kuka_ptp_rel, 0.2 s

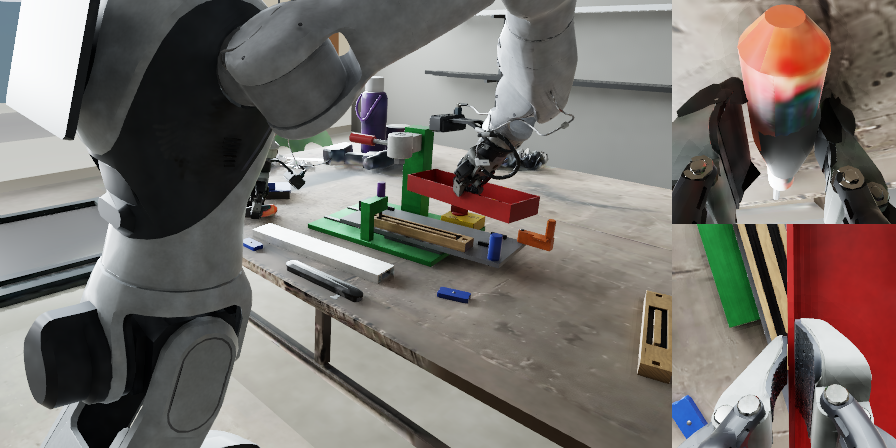R joints 48 -54 -69 -91 -6 -44 3, 457 -187 151, 8 56 -82, 99 -14 0, 3. L joints 7 -27 12 -107 3 22 -74, 303 314 14, -16 7 -98, -37 -93 -1, 31. Camera -370 -711 445, 64 68 -36, 73 -68 0

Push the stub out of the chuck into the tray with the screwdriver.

R: PTP_REL {A1 -7.78, A2 -4.44, A3 5.65, A4 7.58, A5 -5.28, A6 -4.01, A7 -3.62}
R: GRIP(0.0)
L: PTP_REL {A1 -0.04, A2 0.00, A3 0.09, A4 -0.05, A5 0.01, A6 -0.02, A7 -0.05}
L: GRIP(0.0)
